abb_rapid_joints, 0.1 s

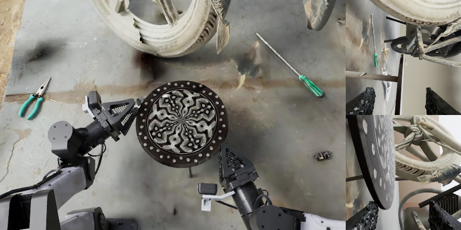R joints 81 62 8 56 56 -90, 183 -53 195, 92 40 3, -1 -5 100, 49. L joints 9 77 14 61 59 -89, 303 179 175, 64 -77 -1, 2 0 100, 50. Camera -2 6 854, 38 9 -92, 3 -100 -8
T_ROB_R: MoveAbsJ [80.6,61.6,8.1,56.4,56.4,-89.6], vmax, fine, tool0;
T_ROB_R: g_MoveTo 49.5;
T_ROB_L: MoveAbsJ [9.0,76.7,13.7,61.4,58.9,-88.8], vmax, fine, tool0;
T_ROB_L: g_MoveTo 49.9;

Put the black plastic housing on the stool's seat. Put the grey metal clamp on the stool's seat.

T_ROB_R: MoveAbsJ [88.2,47.1,7.7,28.3,67.5,-72.6], vmax, fine, tool0;
T_ROB_R: g_MoveTo 50.4;
T_ROB_L: MoveAbsJ [14.2,80.6,20.2,52.5,63.6,-77.5], vmax, fine, tool0;
T_ROB_L: g_MoveTo 50.4;
